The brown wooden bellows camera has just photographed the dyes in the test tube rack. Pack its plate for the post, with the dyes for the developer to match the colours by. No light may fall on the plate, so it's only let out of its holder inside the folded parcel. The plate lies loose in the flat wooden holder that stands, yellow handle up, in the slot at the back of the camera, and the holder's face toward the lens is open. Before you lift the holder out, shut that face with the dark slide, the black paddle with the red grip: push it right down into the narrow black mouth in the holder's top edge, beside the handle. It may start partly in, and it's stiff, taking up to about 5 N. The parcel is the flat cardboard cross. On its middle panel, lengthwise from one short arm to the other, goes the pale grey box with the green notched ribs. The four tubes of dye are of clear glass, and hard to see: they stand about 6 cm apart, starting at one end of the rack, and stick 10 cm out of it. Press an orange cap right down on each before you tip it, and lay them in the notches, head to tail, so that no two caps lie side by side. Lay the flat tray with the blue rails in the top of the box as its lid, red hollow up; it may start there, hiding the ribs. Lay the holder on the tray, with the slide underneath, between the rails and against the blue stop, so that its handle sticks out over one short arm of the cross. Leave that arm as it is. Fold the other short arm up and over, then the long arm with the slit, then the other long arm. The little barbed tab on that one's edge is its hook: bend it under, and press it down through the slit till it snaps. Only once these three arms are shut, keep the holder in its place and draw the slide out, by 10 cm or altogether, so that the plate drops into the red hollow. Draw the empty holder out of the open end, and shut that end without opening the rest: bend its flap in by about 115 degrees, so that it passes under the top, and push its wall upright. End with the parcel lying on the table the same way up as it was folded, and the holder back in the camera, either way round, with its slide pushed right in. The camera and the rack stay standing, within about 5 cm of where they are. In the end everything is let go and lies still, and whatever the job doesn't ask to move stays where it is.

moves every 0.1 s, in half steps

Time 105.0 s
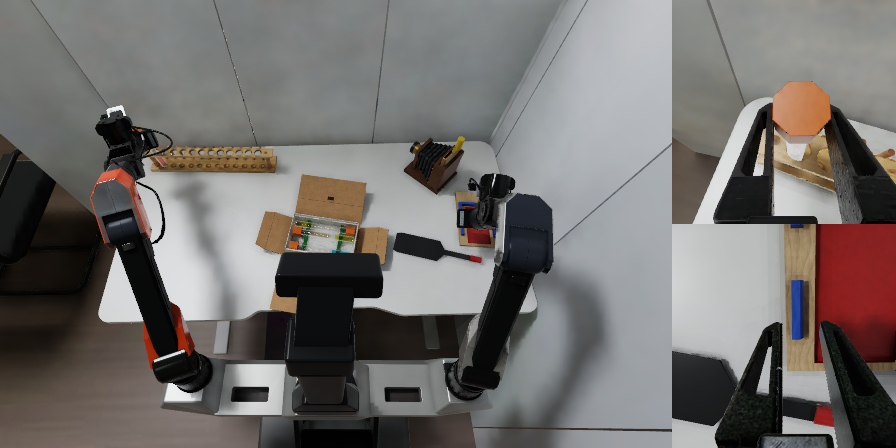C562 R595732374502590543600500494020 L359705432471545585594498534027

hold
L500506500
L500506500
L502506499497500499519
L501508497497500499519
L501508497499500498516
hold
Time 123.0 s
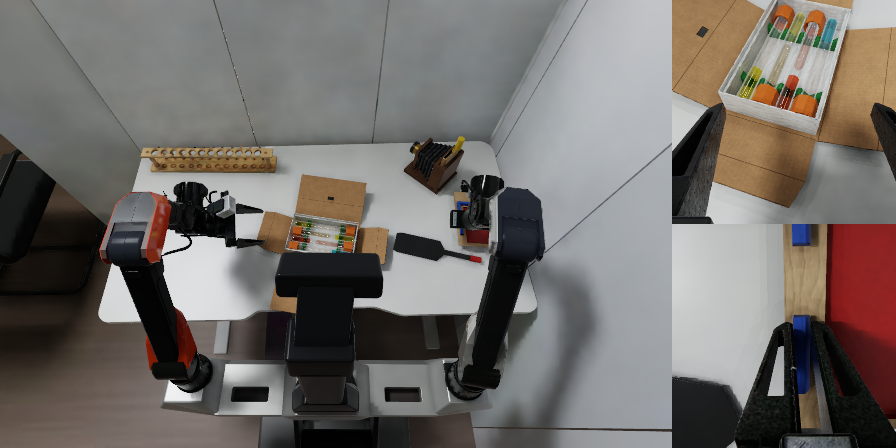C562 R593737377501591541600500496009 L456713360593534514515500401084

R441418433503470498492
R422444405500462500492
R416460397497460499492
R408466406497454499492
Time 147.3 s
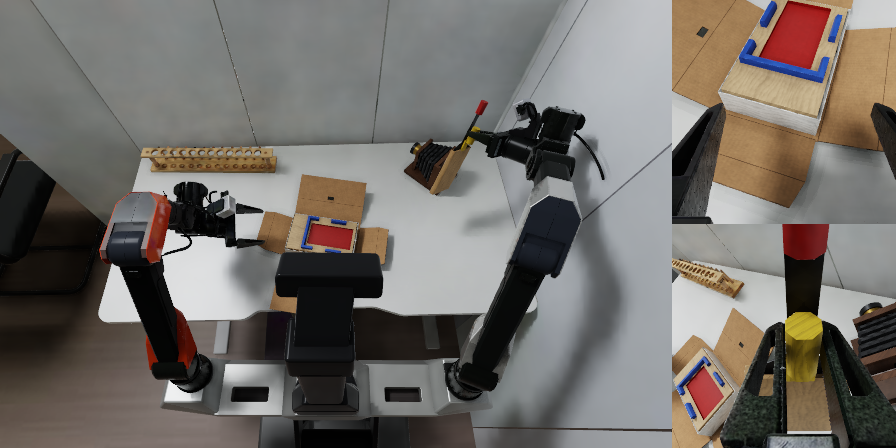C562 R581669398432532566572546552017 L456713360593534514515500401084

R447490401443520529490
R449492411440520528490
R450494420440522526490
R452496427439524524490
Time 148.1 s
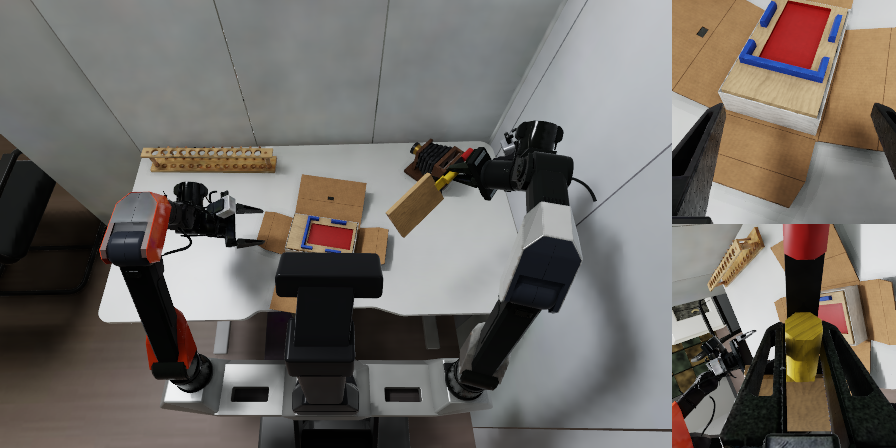C562 R565670370442564550551577461017 L456713360593534514515500401084

R446496449444532509490
R449502452444534505490
R442514453444534502490
R441526459445534499490
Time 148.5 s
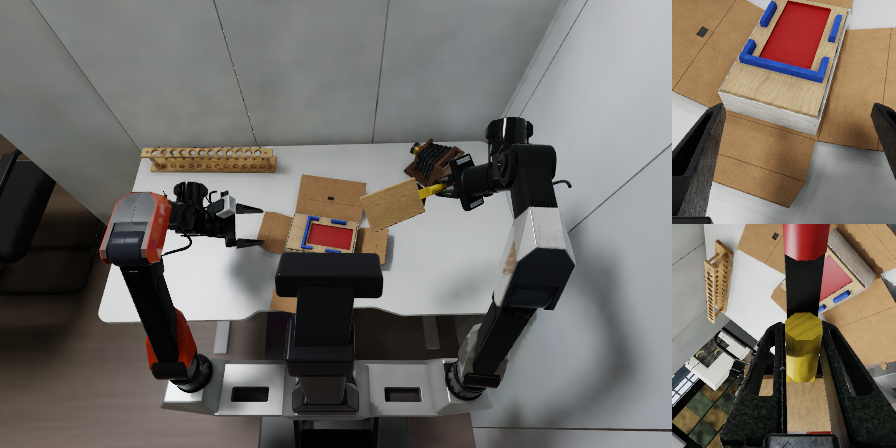C562 R556673361453581535530553421017 L456713360593534514515500401084

R435556468446534496490
R430578475446536494490
R432604489454530491490
R436620500463524490490
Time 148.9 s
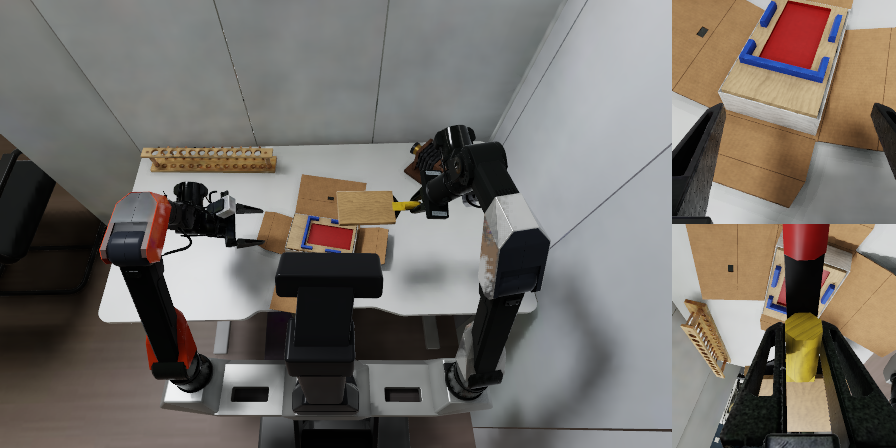C562 R545689359464592518506521402017 L456713360593534514515500401084

R440628507470522486490
R442630506474520485490
R442626506477520486490
R445624506478520483490
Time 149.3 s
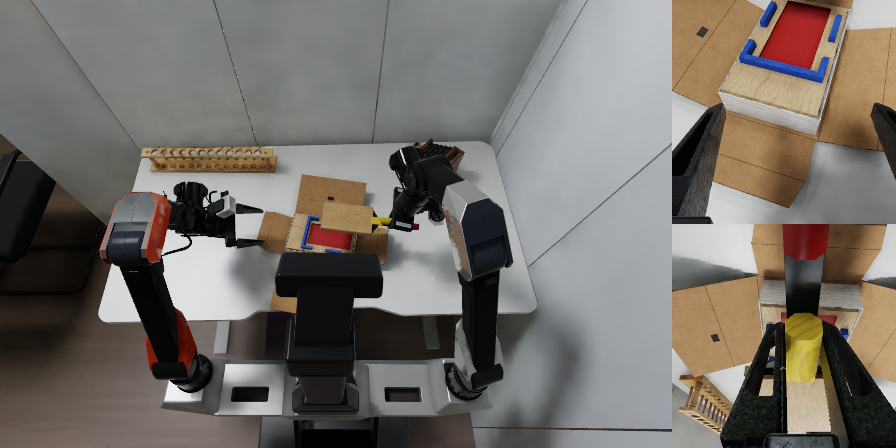C562 R536715362477597507487504401017 L456713360593534514515500401084

R453594501485512488490
R460564497494504494490
R470534490
R474524485
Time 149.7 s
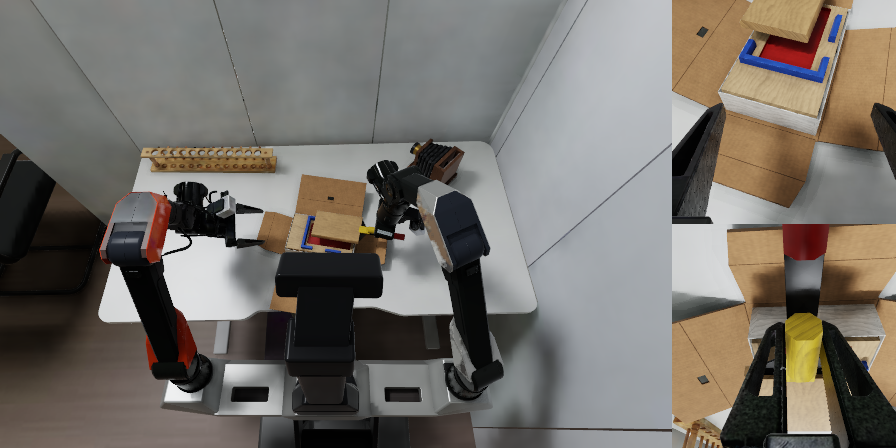C562 R529727362482598504482501402017 L456713360593534514515500401084

R484512489
R490504492
R493498497
R493496497
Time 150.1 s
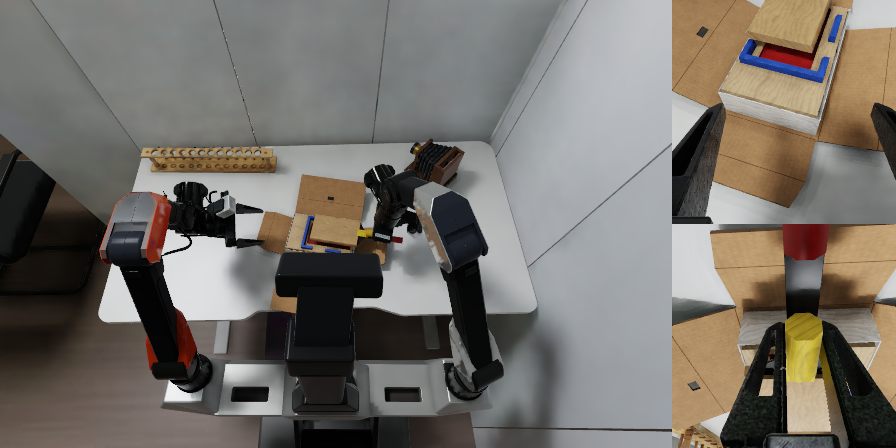C562 R529729361482598503483500401017 L456713360593534514515500401084

R493496497
R493496497
R494496499
R497496499
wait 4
R495512496501500502490
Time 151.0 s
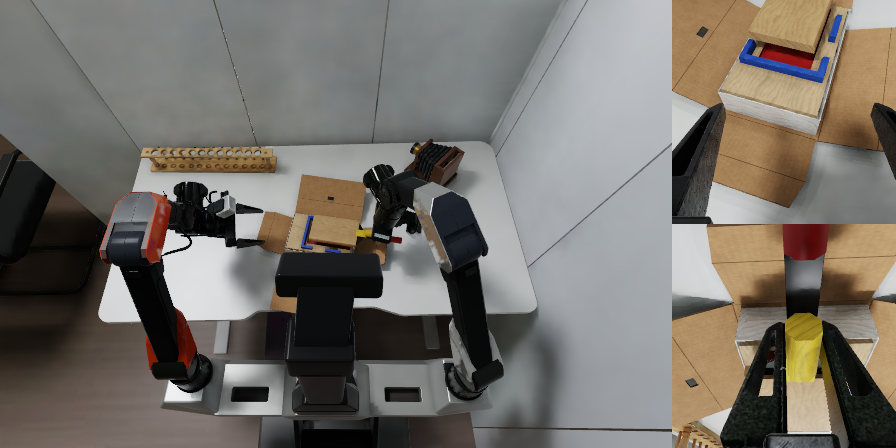C562 R528729361481598504483501401017 L456713360593534514515500401084

R490520492500498504490
R494518490
R500518496
R500520500
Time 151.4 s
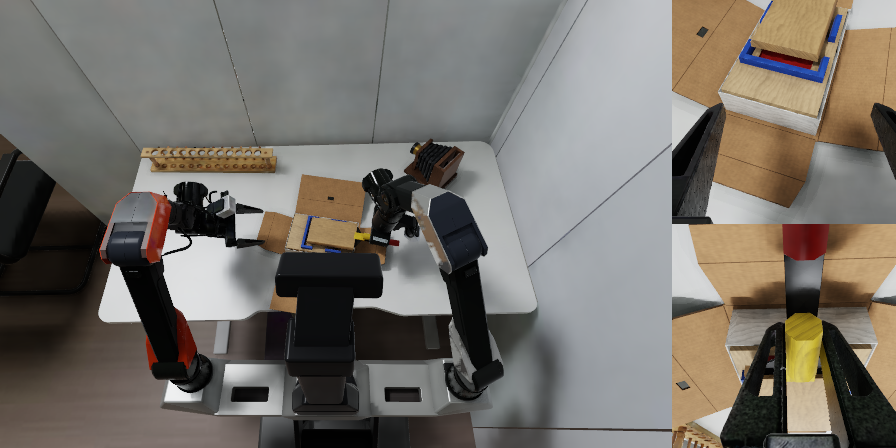C562 R527731360480598504484501401017 L456713360593534514515500401084

R500518500
R498518497
R493516500
R496512500
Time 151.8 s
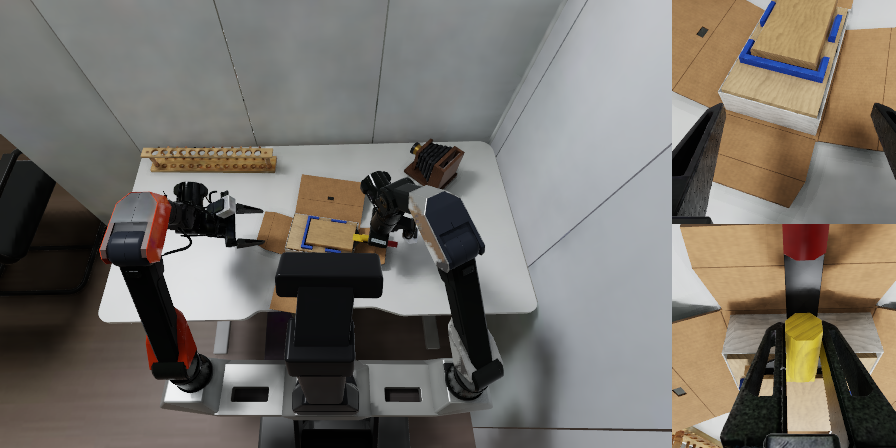C562 R526734360480598504485500401017 L456713360593534514515500401084

R494508501
R490504504
R491504501
R496502500
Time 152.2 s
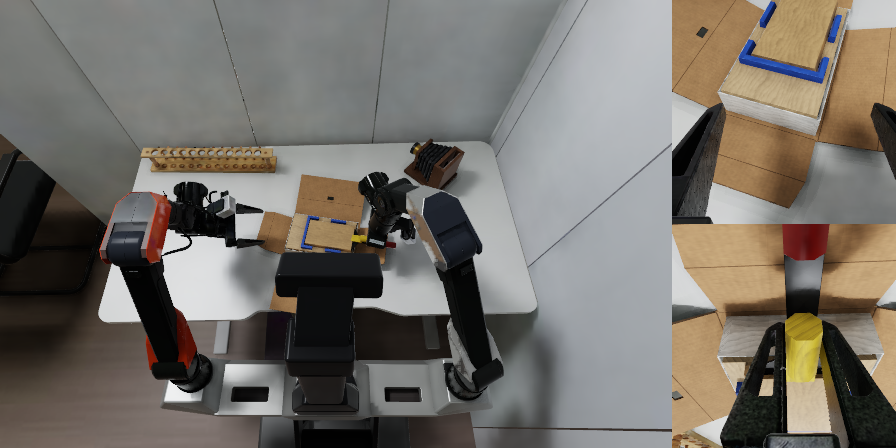C562 R525735359480598503484500401017 L456713360593534514515500401084

hold
hold
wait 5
L477536493498492508476
L452572488496484517476
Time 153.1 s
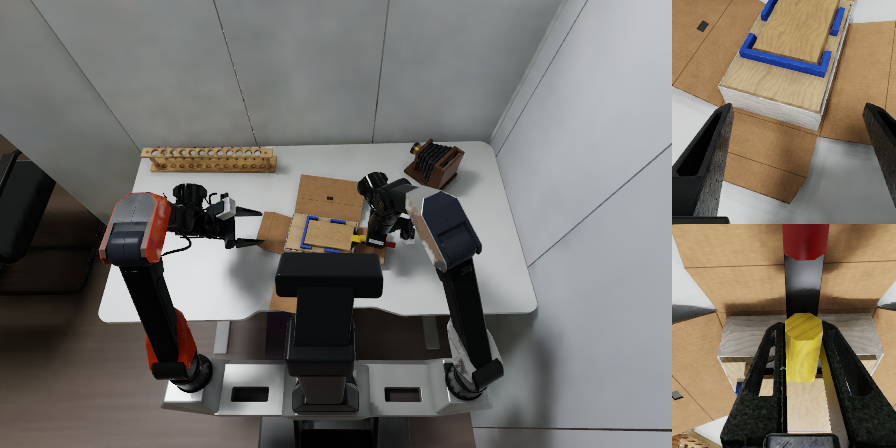C562 R525735360480598503484500401017 L455715359592536516516501401074

L429602481491478522460
L421618479489476524465
L437618485487478525460
L452616492486478523466
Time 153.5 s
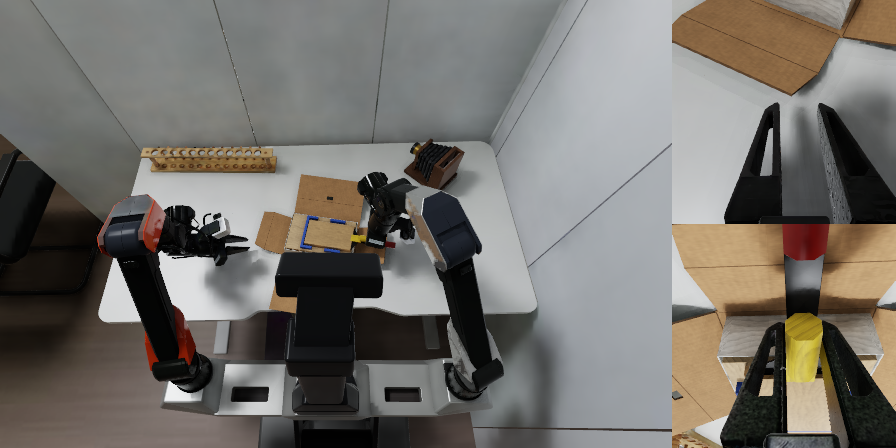C562 R525735360480598503484500401017 L441737357579554528532502405012

L507574512490488511479
L551538525494496501500
L548514517
L521506503
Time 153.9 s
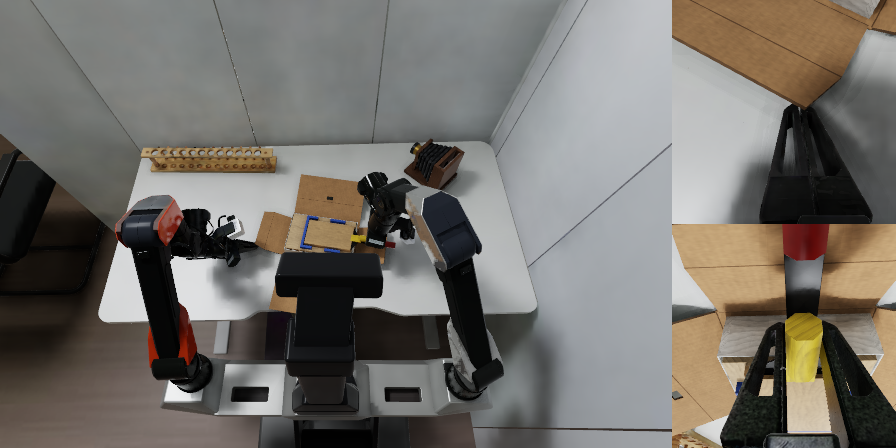C562 R525735360480598503484500401017 L446744360577557529536499407000

hold
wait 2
L510474508
L521446515
L541424509
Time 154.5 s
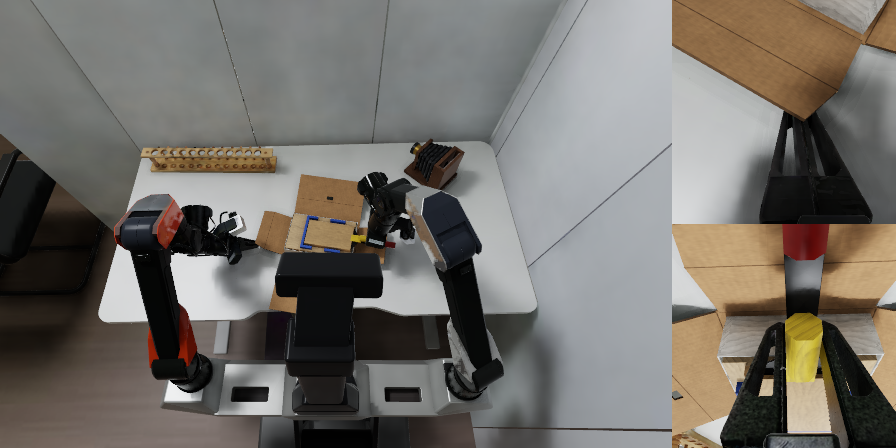C562 R524735360480598503484500401017 L448740361576558528537496407000

L556420503507502500500
L568434495507504500500
L572448490507504500500
L555466489504504500500
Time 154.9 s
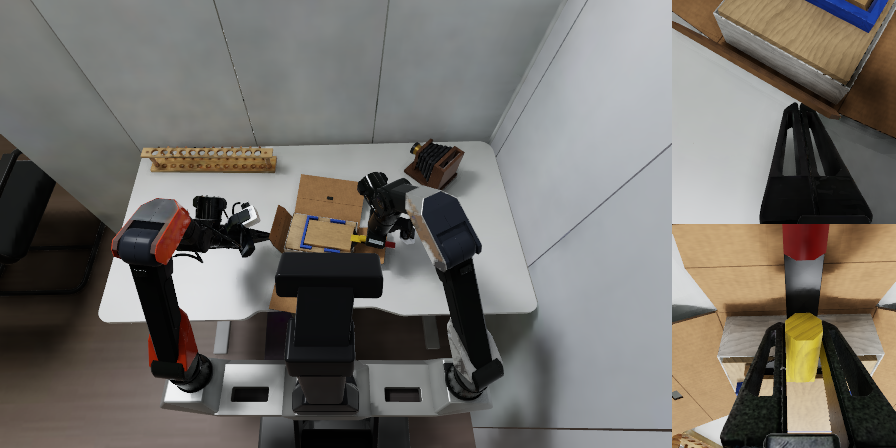C562 R524735360480598503484500401017 L459730361576558530537499407000

L549480488503506498500
L546490490
L541494491
L534500490
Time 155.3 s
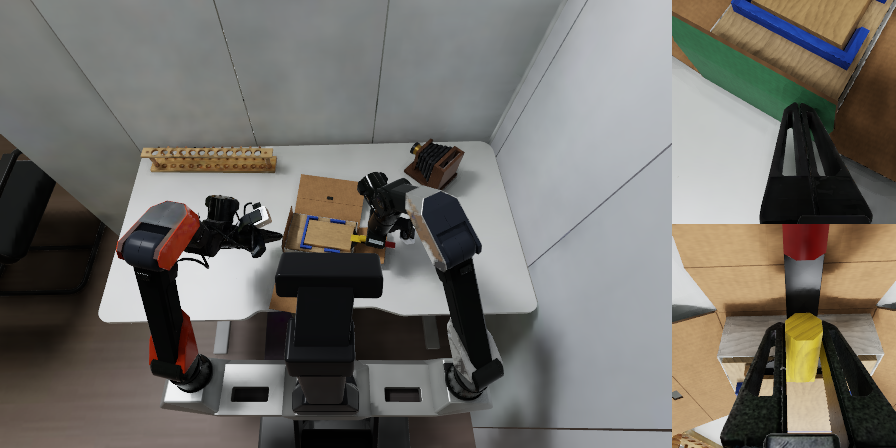C562 R524735360480598503484500401017 L466729360576558530537500407000

L530504491
L530506491
L520506490
L516512488
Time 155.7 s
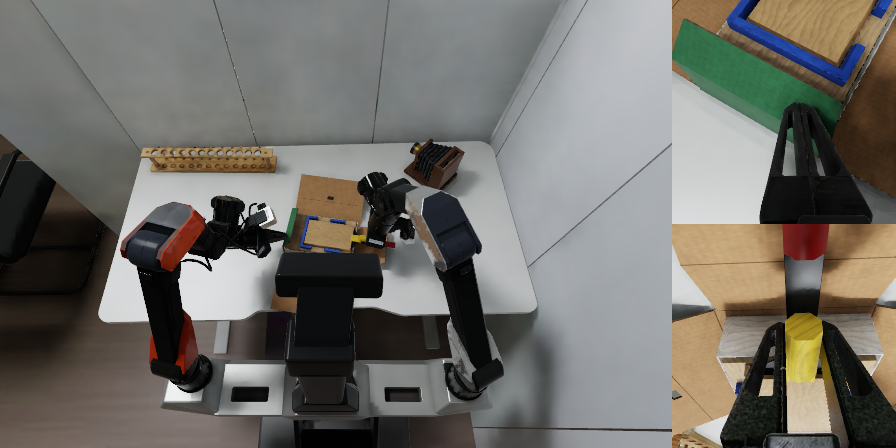C562 R524735360480598503484500401017 L469728360576557531537502407000

L516516488
L518520487
L515524486
L510524486494502501500
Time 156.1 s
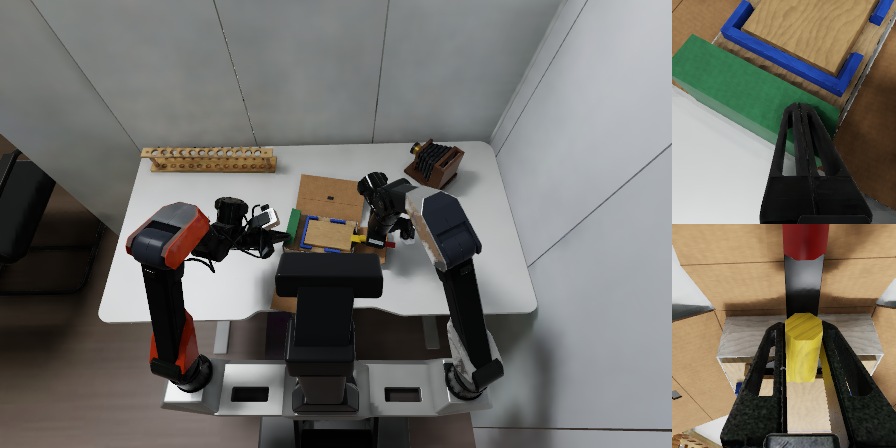C562 R524735360480598503484500401017 L472729360577555532536503407000

L506520487492502503500
L504516488494502501500
L501516487494500501500
L501516487494500501500
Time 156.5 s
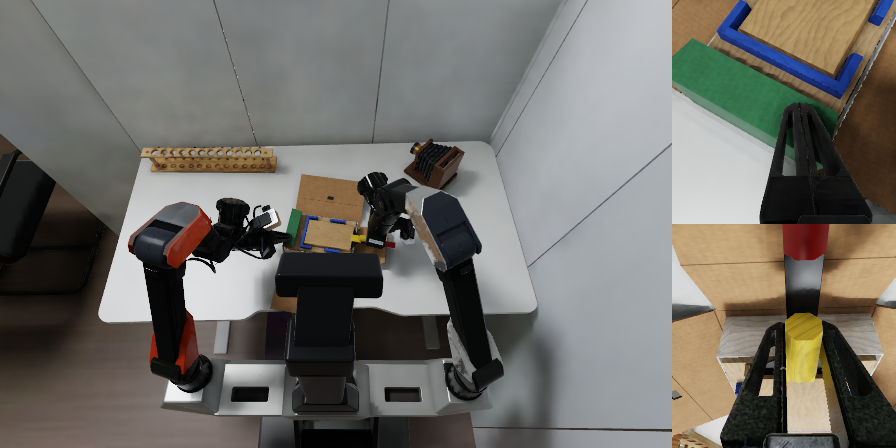C562 R524735360480598503484500401017 L472730360577555531536503407000

L501514487492500503500
L501512490494500501500
L499508494
L498506497
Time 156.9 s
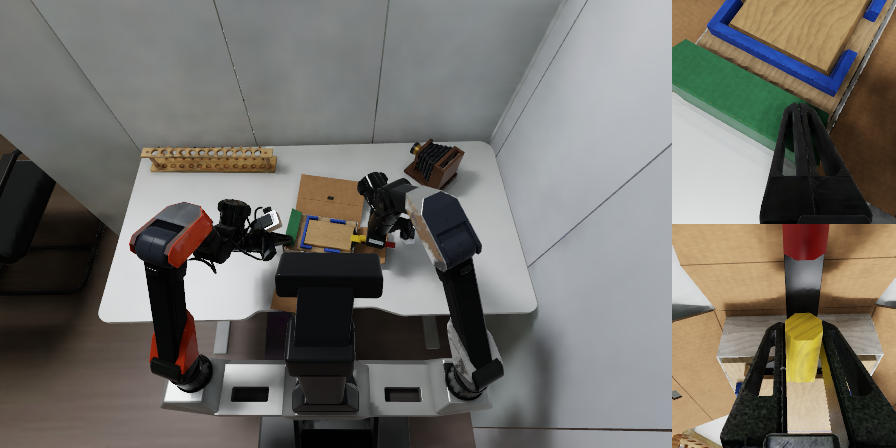C562 R524735360480598503484500401017 L472731359577556530536501407000

L498504497
L498504497
L499504498
L499504498
hold
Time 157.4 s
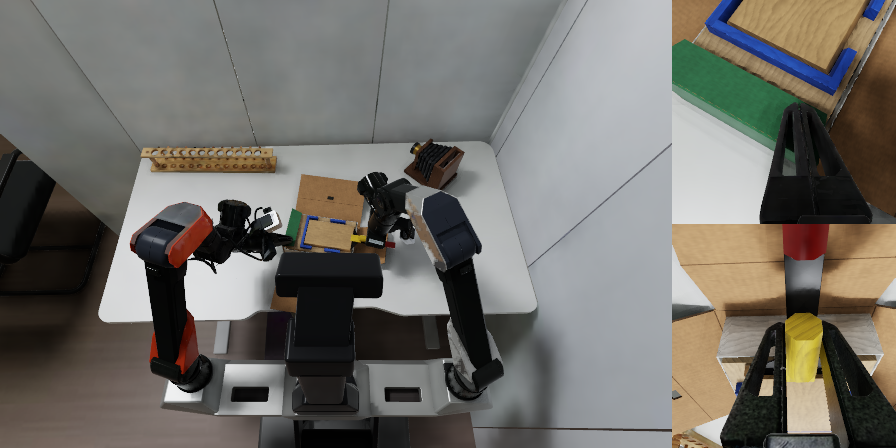C562 R524735360480598503484500401017 L472731359577556530536501407000

hold
hold
hold
hold
L499474517500502500500
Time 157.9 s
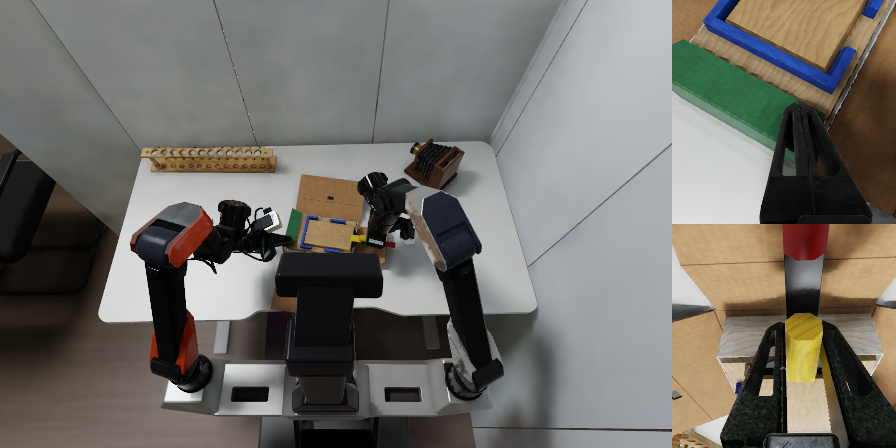C562 R524735360480598503484500401017 L472732359577557529536499407000

L497448533501502497500
L498442565508502490500
L499448588515502486500
L498458598517504485500
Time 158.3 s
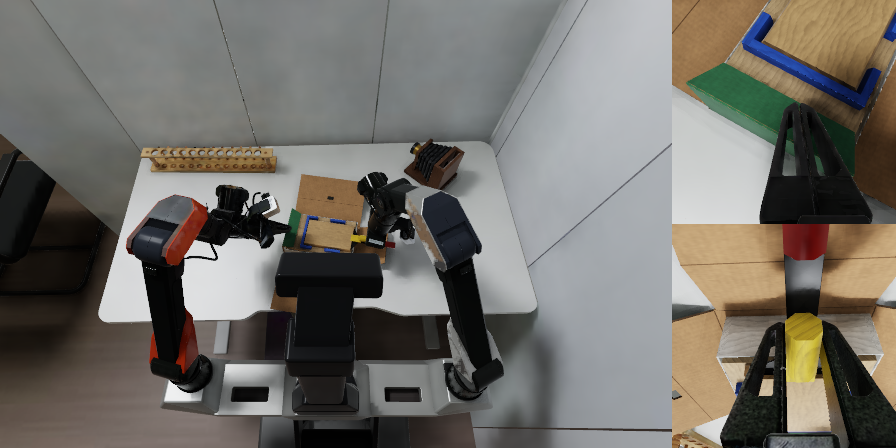C562 R524735360480598503484500401017 L471727367579556526534495406000

L497476570511504488500
L496484573511502488500
L496484580513504487500
L495488593513504487500
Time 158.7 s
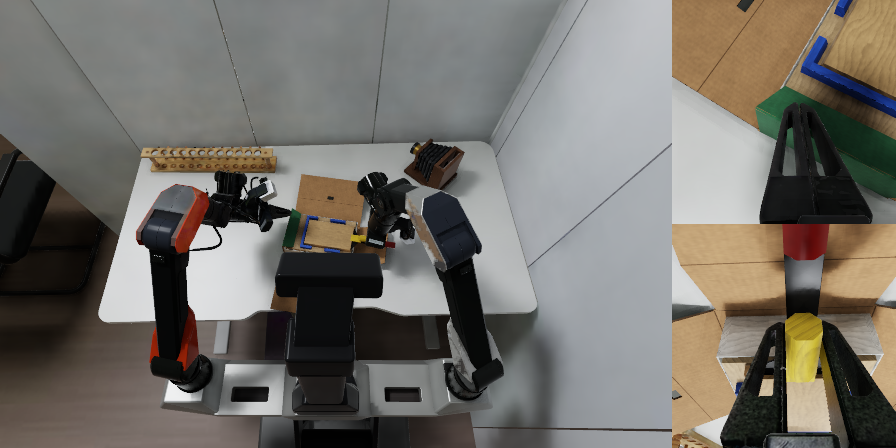C562 R524735360480598503484500401017 L471727380583550525532495405000

L495488571511502488500
L496496569512502490500
L497502575511504488500
L493506587513504487500
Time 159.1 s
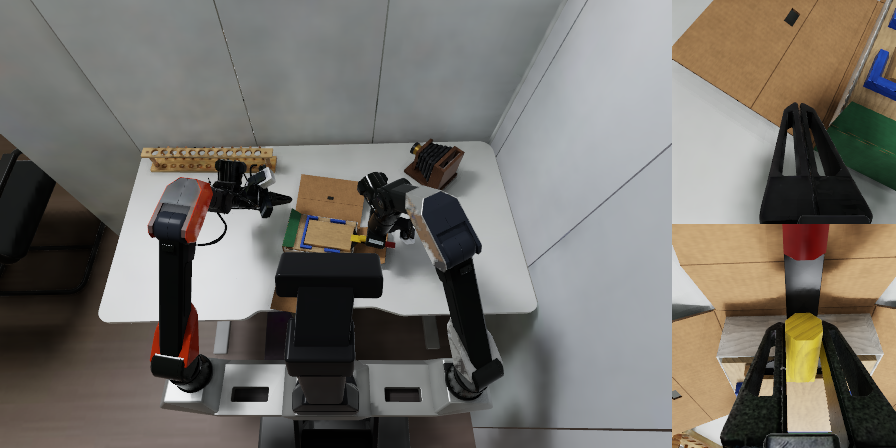C562 R524735360480598503484500401017 L470729392586544525531495405000

L494504565512502490500
L494518558512502493500
L497528559511504491500
L497536566512504490500
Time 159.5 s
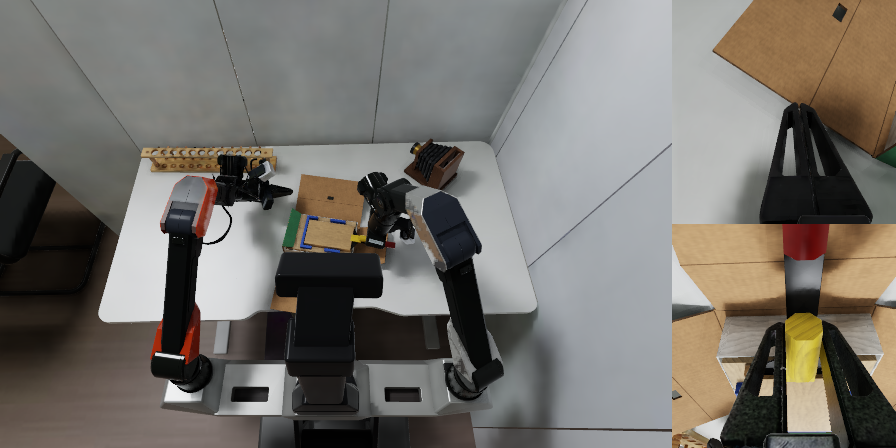C562 R524735360480598503484500401017 L469736402588540525529496404000

L495530548509504492500
L508526542508502495500
L520518544510502494500
L525512543513504494500
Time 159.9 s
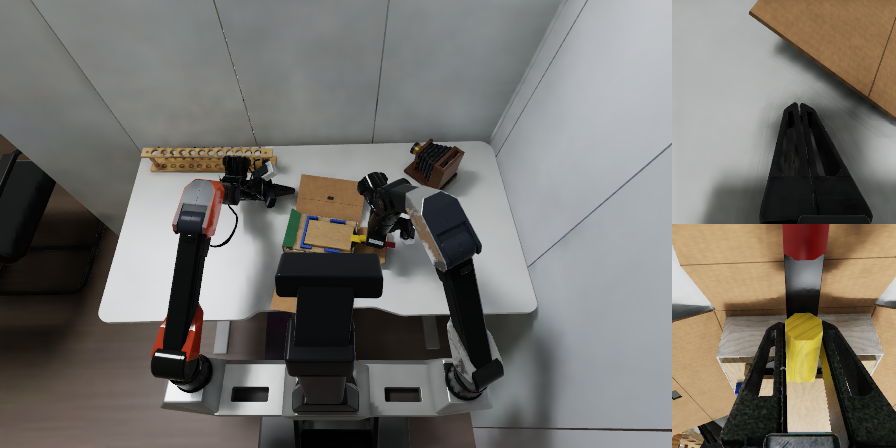C562 R524735360480598503484500401017 L470744409589538525529495404000

L524504535513504494500
L525496525511504495500
L526488519511502498500
L526486515508502497500
